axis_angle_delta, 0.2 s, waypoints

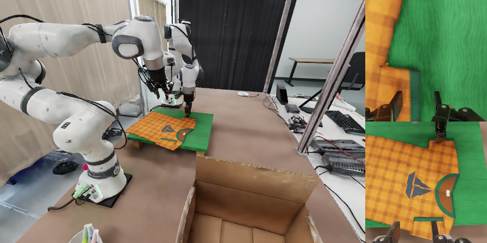R 166 -219 370, 0 35 -94, 100 0 0, 44. L 232 95 123, 0 0 -100, 0 100 0, 44. Camera 456 -922 649, -22 84 -49, 97 25 0

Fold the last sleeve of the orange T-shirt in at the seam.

right position: 0.0 0.0 0.0; rotation: 0.91 0.07 0.40 0.1; gripper: 4.4
left position: 0.4 -0.3 -1.6; rotation: -0.14 0.42 -0.90 1.3; gripper: 4.4
